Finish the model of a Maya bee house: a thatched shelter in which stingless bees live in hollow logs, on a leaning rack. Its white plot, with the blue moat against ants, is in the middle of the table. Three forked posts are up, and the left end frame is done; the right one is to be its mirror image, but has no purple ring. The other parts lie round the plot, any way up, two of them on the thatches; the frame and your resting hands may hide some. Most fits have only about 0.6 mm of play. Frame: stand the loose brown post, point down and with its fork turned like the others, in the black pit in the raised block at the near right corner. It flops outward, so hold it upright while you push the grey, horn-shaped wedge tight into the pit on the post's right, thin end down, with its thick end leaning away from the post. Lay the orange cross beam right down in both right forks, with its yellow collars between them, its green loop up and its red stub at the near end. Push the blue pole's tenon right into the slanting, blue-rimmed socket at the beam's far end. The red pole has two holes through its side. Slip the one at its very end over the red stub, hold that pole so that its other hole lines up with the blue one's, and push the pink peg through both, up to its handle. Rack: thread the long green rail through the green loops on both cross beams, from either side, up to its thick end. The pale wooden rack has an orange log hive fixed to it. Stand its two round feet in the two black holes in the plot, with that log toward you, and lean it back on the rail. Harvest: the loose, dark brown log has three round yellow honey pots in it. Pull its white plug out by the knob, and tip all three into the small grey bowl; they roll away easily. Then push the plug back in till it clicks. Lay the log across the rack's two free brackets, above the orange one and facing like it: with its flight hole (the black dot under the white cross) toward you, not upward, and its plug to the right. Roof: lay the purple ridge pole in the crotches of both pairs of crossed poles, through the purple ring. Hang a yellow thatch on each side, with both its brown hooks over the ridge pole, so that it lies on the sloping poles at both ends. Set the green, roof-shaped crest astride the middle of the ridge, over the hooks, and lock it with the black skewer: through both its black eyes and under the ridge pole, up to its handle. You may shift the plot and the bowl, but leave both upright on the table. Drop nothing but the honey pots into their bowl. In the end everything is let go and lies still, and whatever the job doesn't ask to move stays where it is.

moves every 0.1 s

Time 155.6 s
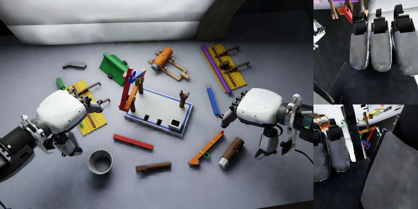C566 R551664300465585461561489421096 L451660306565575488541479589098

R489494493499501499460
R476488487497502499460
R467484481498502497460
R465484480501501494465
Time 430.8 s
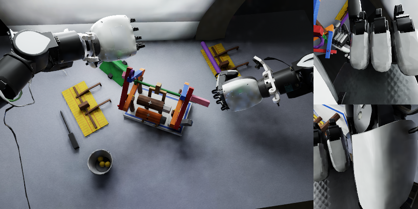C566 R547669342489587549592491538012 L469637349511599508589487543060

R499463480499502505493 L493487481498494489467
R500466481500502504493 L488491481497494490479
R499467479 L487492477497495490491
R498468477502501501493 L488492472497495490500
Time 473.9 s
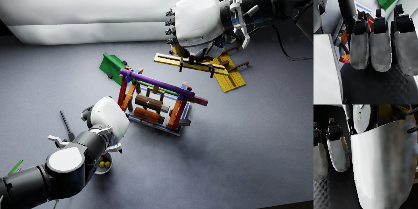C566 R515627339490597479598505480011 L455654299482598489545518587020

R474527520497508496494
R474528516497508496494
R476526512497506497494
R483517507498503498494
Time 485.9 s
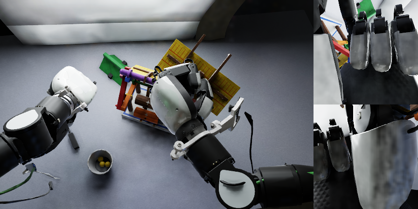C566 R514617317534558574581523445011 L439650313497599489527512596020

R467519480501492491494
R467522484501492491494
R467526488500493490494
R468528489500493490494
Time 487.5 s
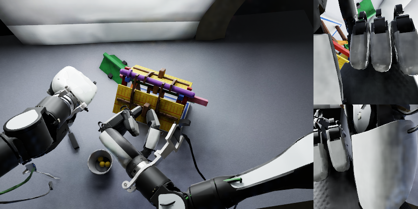C566 R488644311531544584594500465011 L439650313497599489527512596020

R502504506
R502505506
R502503504
R502501502
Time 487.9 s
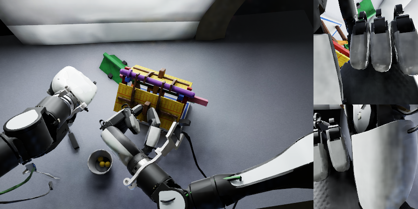C566 R488646313531544584594500465011 L439650313497599489527512596020

hold
hold
R500498501
R500498501
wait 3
R500501503
R500503505501499499494
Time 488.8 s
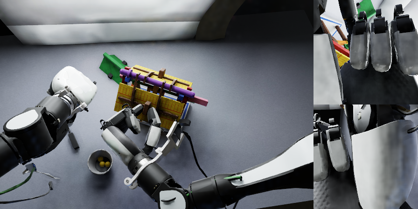C566 R488646313531544585594500466011 L439650313497599489527512596020

R502505506
R503507506
R503507506501500500494
R503506506
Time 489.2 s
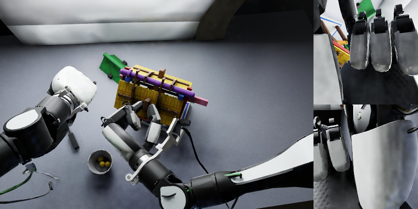C566 R488647316530542586594501467011 L439650313497599489527512596020

R501507501
R499507497
R499505497
R499504498
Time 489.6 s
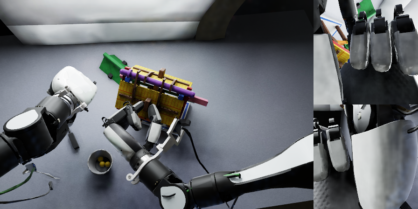C566 R489648316530541586594501466011 L439650313497599489527512596020

R500503499
R500503499
R500503499
R501502499
R501502499
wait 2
R501501499
R503502499
R504502498
R503503498
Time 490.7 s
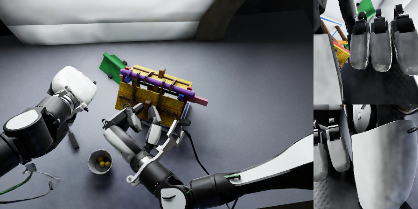C566 R489649315530541586594501467011 L439650313497599489527512596020

R503502500
R502501500
R502501500
R502501501
R502501501
hold
R501500500500500500514
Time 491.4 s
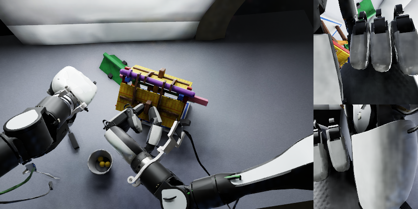C566 R489649315530541586594501467011 L439650313497599489527512596021

R501500500500500500513
R500500500500500500509
R499500500500500500505
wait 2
R496495494 L499505512502501499500
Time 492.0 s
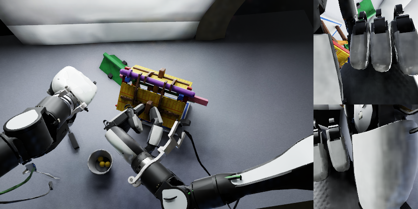C566 R489649315530541586594500467013 L439650314498599489527511596021

R492490488 L499509524504502499500
R491489485 L499510534505505500500
R491490484 L501510537505508500500
R492491486 L503509534504508499500
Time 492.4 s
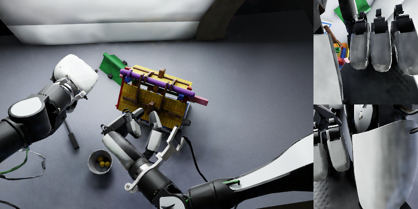C566 R489647310532541585594500465013 L439653326500600495533504594021

R501492488499501498500 L506506534504509498500
R508491489498502496500 L509503536504511498500
R509490490498501496500 L509502534504512499500
R516492488496500494500 L512501533503512497500
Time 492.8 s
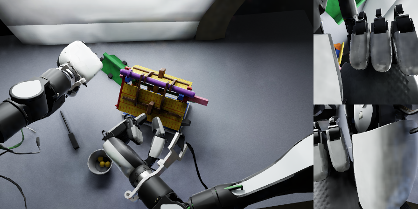C566 R492645306536542583593492464013 L441655339502600500546499589021

R525494486495501492500 L515499534504512497500
R526495487495501492500 L515499531504511497500
R530498490495500493500 L519500529502510497500
R533501491495499494500 L523501529501510497500
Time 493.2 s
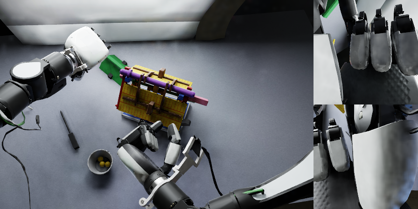C566 R502644301541544580591480465013 L446654351506600503558494582021

R536504492495500493500 L522501530503512501500
R539507496496501494500 L525506526500509502500
R539506499497501496500 L527509524498507503500
R538505501499501497500 L525509522499507504500
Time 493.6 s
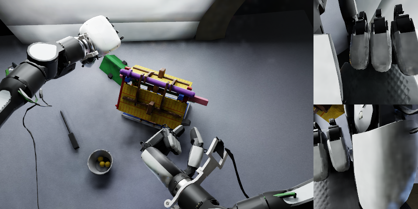C566 R515647300544545577589472465013 L453656361504600503566495575021

R533506503500501497500 L520511515499504504500
R526507504 L513513509499501503500
R520506503 L507511506499500503500
R516505502501500498500 L505509505
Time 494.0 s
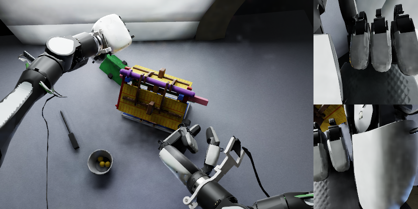C566 R524650301546544577588470464013 L458660365501600501568498574021

R513504502 L502508504500500503500
R509504501 L502507502
R504501501 L502507501
L501508501
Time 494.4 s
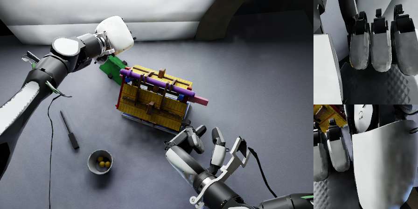C566 R527651301547544577588469464013 L459662366499600501568500573021

L500508501
L500508500
L501506500
L501503500
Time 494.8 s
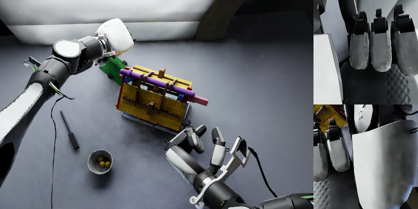C566 R527651301547544577588469464013 L458665366499600501567500574021

hold
hold
hold
L499506500
L499512500
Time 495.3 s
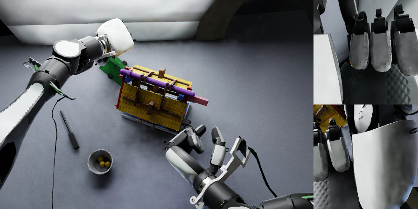C566 R527651301546544577588469464013 L458666367498600502568500574021

L500517499
L501517499
L502512500
L502507500
